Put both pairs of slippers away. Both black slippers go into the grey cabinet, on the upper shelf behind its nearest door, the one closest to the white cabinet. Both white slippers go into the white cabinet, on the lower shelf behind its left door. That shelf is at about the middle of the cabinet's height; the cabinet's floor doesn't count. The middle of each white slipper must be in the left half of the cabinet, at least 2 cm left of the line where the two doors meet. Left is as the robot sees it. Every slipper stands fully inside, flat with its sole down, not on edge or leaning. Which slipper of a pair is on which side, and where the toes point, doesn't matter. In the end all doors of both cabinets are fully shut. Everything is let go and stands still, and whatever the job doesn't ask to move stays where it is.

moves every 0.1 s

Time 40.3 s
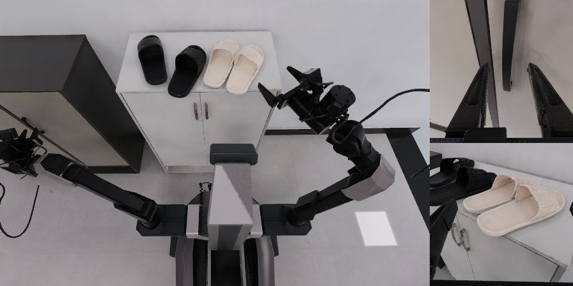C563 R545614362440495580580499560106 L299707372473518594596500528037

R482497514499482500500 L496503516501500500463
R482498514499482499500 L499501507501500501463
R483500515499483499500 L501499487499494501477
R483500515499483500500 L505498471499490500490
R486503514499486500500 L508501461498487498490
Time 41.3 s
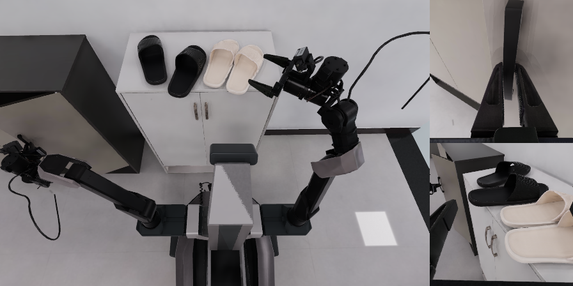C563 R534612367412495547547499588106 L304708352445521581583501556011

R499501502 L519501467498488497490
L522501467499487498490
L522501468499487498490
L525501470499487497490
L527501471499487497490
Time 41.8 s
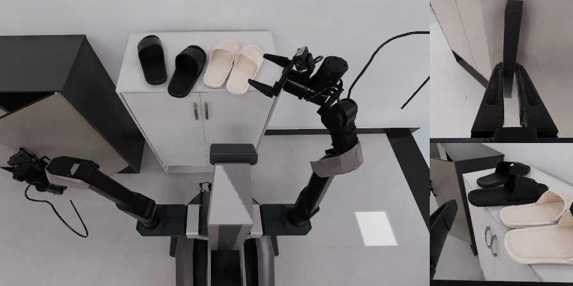C563 R533612367412495547547499588106 L313708337429524566568501573011

L527501472499488497490
L529501475500488498490
L531501475500487498490
L531501477499487498490
L533501479499487497490
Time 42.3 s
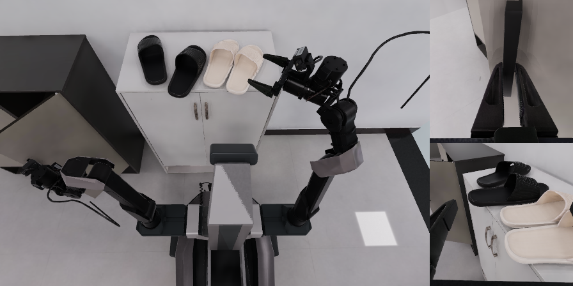C563 R533612367412495547547499588106 L326707325417527549551501586011

L535501481500487497490
L534501483500488497490
L535502485500488497490
L538501487500487498490
L537501488500487498490
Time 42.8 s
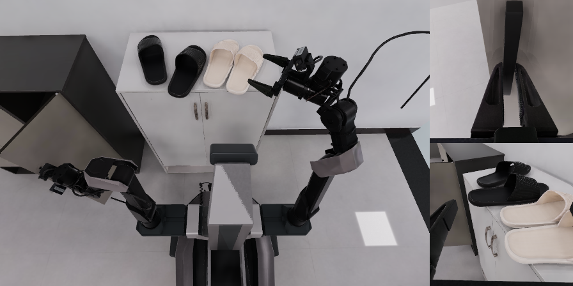C563 R533612367412495547547499588106 L341707318410530531533501594011

L537502491500488498490
L534502494500489498490
L530502496500491498490
L525502497500494498490
L516502498500496498490
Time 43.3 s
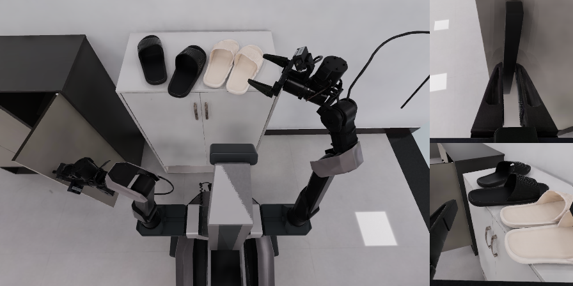C563 R533612367412495547547499588106 L355707315406532514515500599011

L514501499500497498490
L513501499500496499490
L513502499500496499490
L511502500
L510502500500498499490
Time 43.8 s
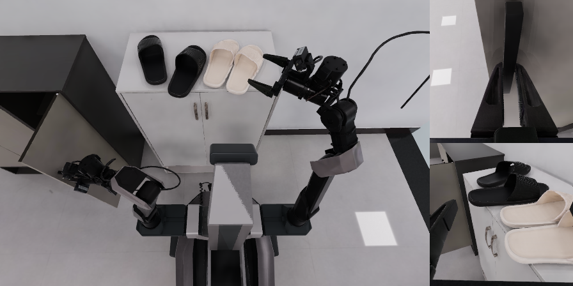C563 R533612367412495547547499588106 L360707315406533508509500600011

L510502499500497499490
L510502500
L508502500500498499490
L505502500
L503502500
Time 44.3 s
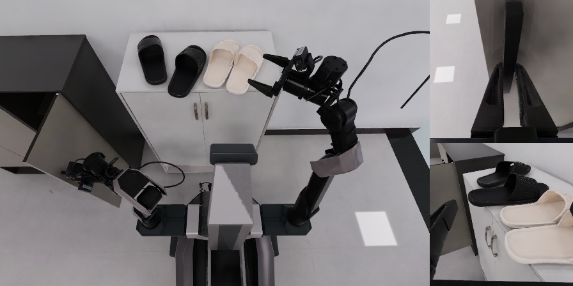C563 R533612367412495547547499588106 L363707315406533505505500600011

L502502499
L502502499
L502502500
L502502500
L502502499
L502502499
L502502500
L502502500
L502502499
L501502500
L501502500
L502502499500501499520
L502501499500501499520
L501501499500500499516
hold
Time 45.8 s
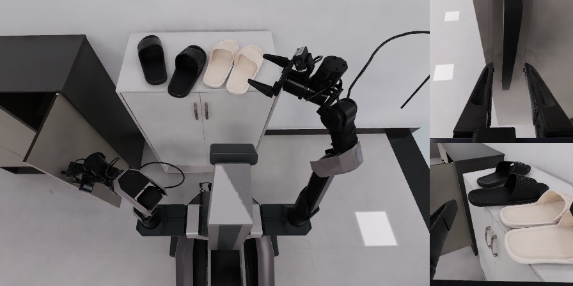C563 R533612367412495547547499588106 L364708315406535506506500600029

hold
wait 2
L514491501500501501500
L527483502500502501500
L533470511502509502500
L532463517503515503500
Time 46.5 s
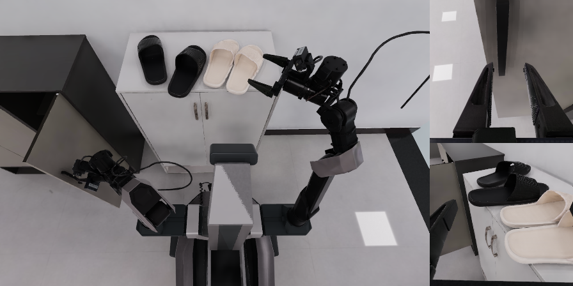C563 R533612367412495547547499588106 L371704316407536508509501600029

L529459521504519504500
L527459523504521503500
L526459523503520503500
L526458523503520503500
L528458523504521503540
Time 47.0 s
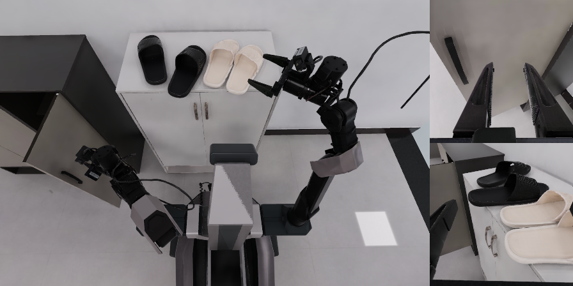C563 R533612367412495547547499588106 L386684328415531543544496590036

L528458521504520503540
L529458521504521503540
L529459521503521503540
L529459519503520503532
L530459520503520503516
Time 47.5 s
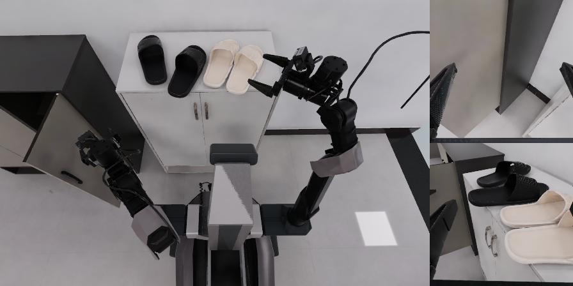C563 R533612367412495547547499588106 L400664338434524571573495568103

L529459519503520503500
L530461521503521502500
L527461519503519503500
L529462520503521503500
L529463519503520502500
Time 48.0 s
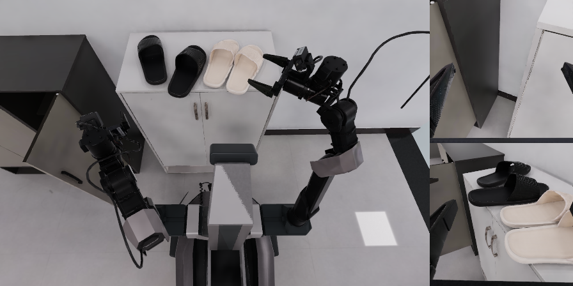C563 R533612367412495547547499588106 L415646348463518591592495538105

L527463518503519502500
L530463519503521503500
L527464518503520503500
L529465518504521502500
L526466518504519502500
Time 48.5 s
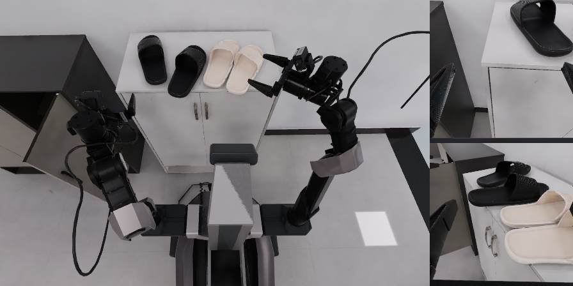C563 R533612367412495547547499588106 L427630356492513599600497508105

L524471516504517502500
L521476514503515502500
L513487508502509502500
L504494504501504501500
hold
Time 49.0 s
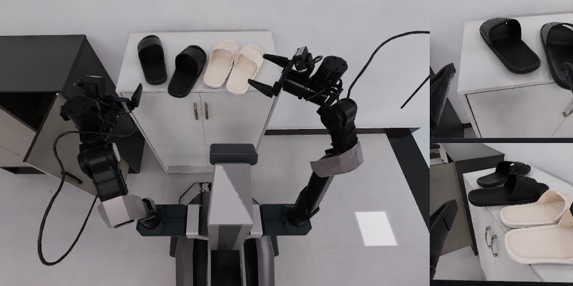C563 R533612367412495547547499588106 L436621361513509599599500487105

hold
hold
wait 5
L501509505497498500500
L502518509495496499500
L509528514492497499500
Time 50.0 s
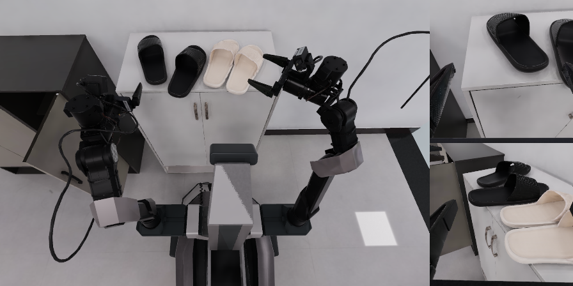C563 R533612367412495547547499588106 L434625363505513599600499495105

L512533517490496499500
L518532516490496499500
L520533517490494500500
L518525512493497500500
L517524514494498501500
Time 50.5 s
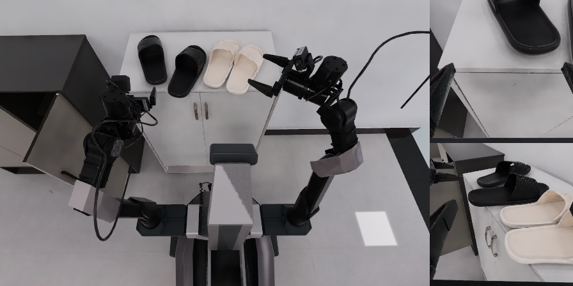C563 R533612367412495547547499588106 L440639370495527596600499506105

L513526517495494501500
L514525521496496501500
L513523522
L505512514
L508506507
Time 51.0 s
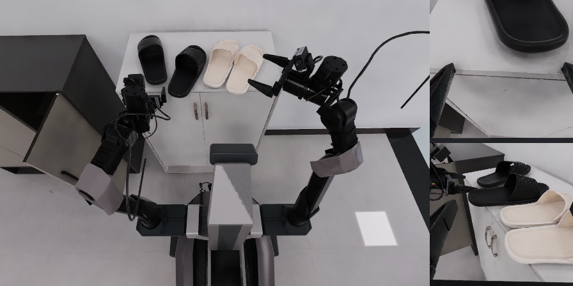C563 R533612367412495547547499588106 L444648379490532594599501511105

L513503504
L515501503
L510502503
L509501501
L508500500
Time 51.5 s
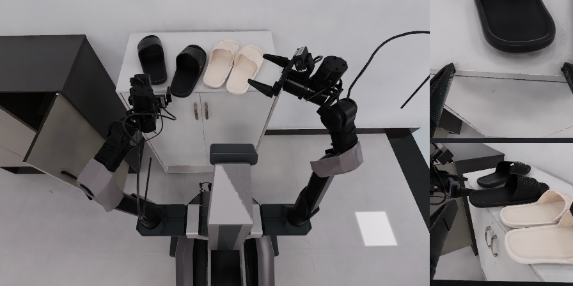C563 R533612367412495547547499588106 L448649379489532594599501511105

L510500500
L509500501
L509500500
L509500500
L506500500
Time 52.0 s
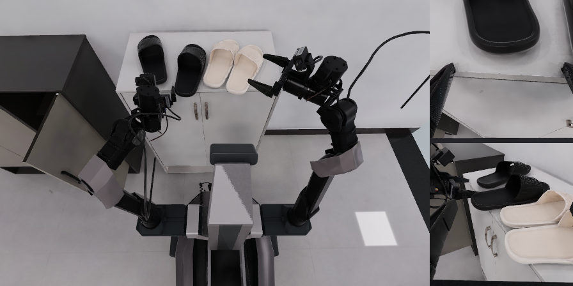C563 R533612367412495547547499588106 L452649380490531594599501511105

L503500500
hold
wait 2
L497500513500496500494
L494499524500492500494
L495501522500493500500
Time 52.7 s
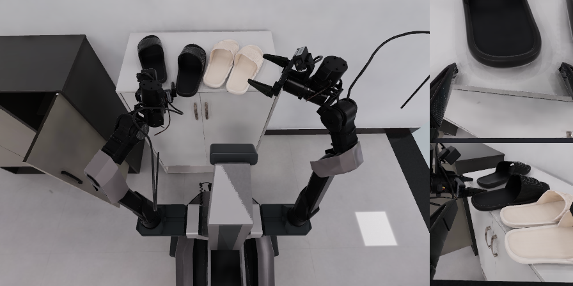C563 R533612367412495547547499588106 L452648384486531594599500515100

L495502518500496500500
L495501517500497500500
L495501517
L497501514
L497501511
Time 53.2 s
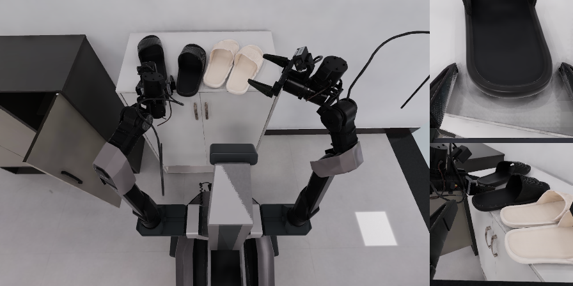C563 R533612367412495547547499588106 L450649392481531593598499520100

L497501510
L497501509
L498501509
L498501507500499501500
L499501504500499501460
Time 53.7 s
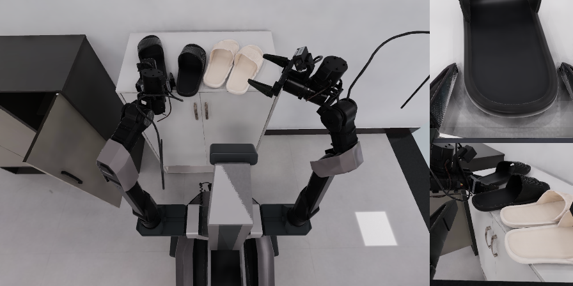C563 R533612367412495547547499588106 L449649395481531593598500520093

L499500502500500500460
L499500501500500500460
L499500500500499500460
L499500500500499500460
L499500500500500501460
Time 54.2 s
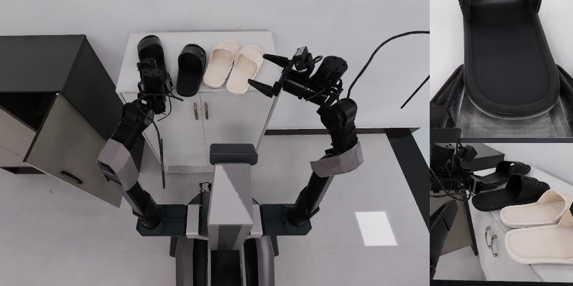C563 R533612367412495547547499588106 L449649396481531593598500520078

L499498500
L499496499
L499496499
L499497499
L499497499
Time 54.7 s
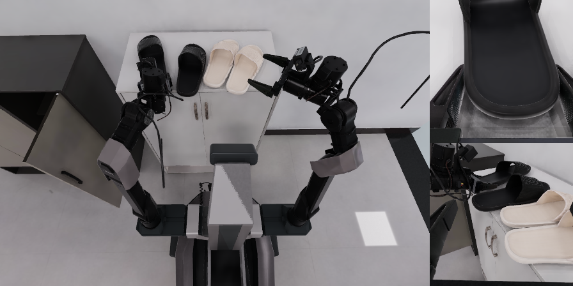C563 R533612367412495547547499588106 L449649396481532593598500520078

L499497499
L499498499
L499497500
L499498500
L499498499
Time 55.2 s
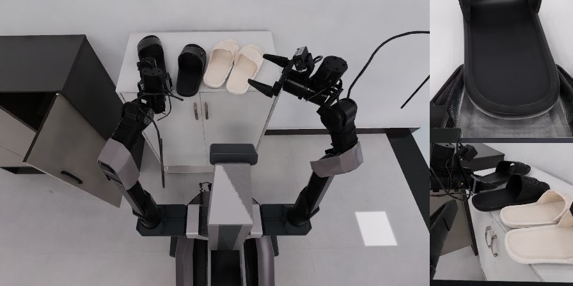C563 R533612367412495547547499588106 L449649396481532593598500520078

L499498499
L499498499
L499498500
L499498500
L499498500
L487497491501504500490
L476496482500508500490
L468496473500509500490
L465496470501507500490
L476497480501503500490
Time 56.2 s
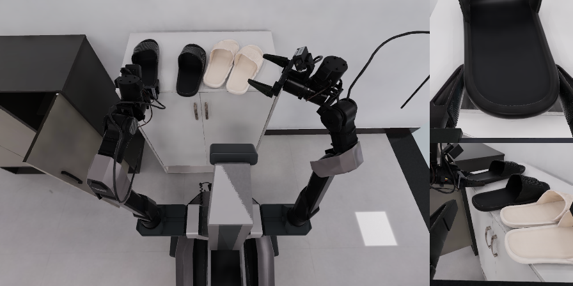C563 R533612367412495547547499588106 L440649387495533594600499506078

L478498481501502501490
L478497479501506501490
L475497474501506500490
L474497473502504500490
L477498474502503501490
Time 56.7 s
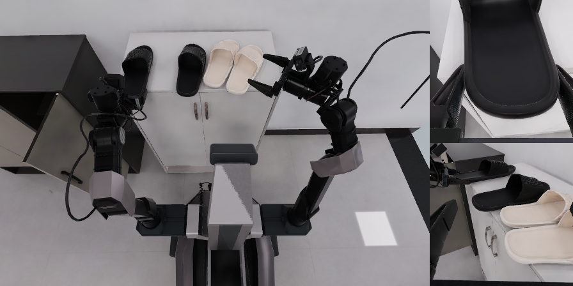C563 R533612367412495547547499588106 L432649379506533594600499494078

L478498475501502501490
L480498476501502501490
L481499476501502501490
L483500477501501501490
L484500478501500501490
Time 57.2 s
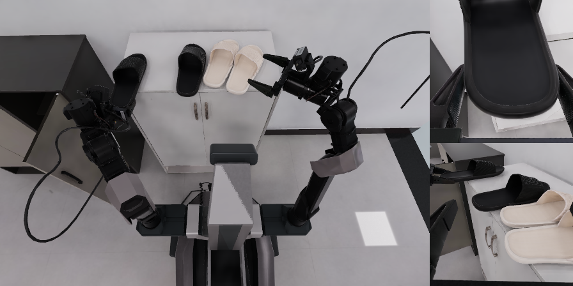C563 R533612367412495547547499588106 L424649367514532594599499485078

L489500486501499501516
L494499494500498501516
L499499498500500501513
hold
hold
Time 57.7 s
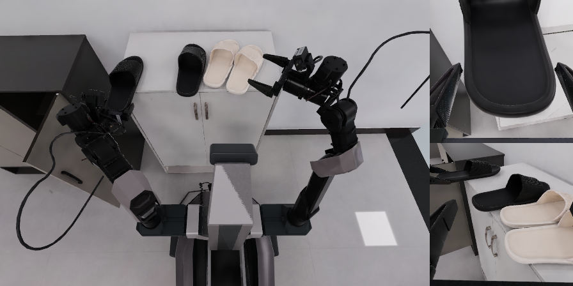C563 R533612367412495547547499588106 L422649364513532594599499486092

hold
hold
L499493491
L497488484
L495486484499498501500
L494490488498498500500
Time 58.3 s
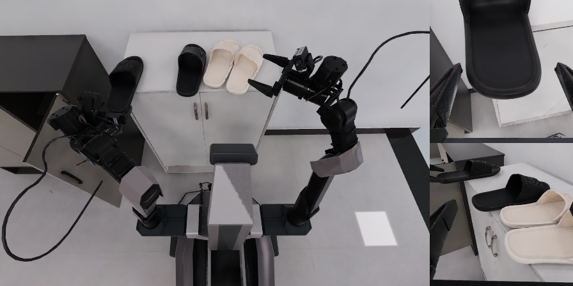C563 R533612367412495547547499588106 L422645359515532594599501484092

L499489491498499499511
L503486493499499500511
L516487502498502501507
L525490510496504501500
L533493514497506501500
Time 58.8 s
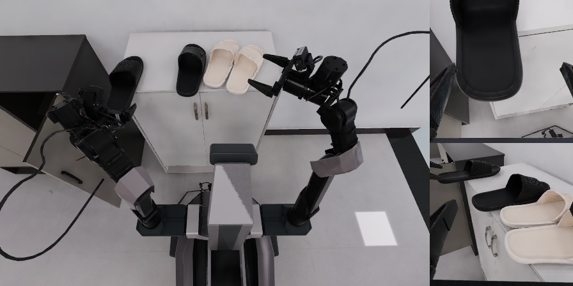C563 R533612367412495547547499588106 L427641359514538592599499485102

L535495514499507501500
L536498513500508500500
L537499511500507499500
L538500509500505499500
L541500508501505498500
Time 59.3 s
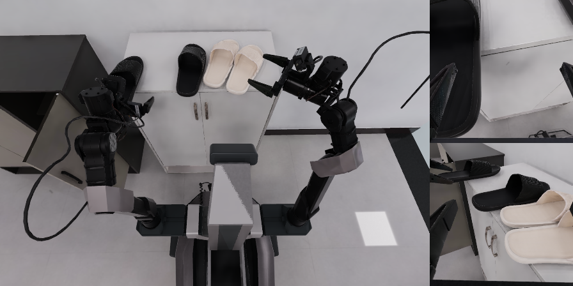C563 R533612367412495547547499588106 L442640365517539590598499482102

L544500507502505498500
L544500506502504499500
L533501504501504499500
L534502503501503499500
L535501502502499500500
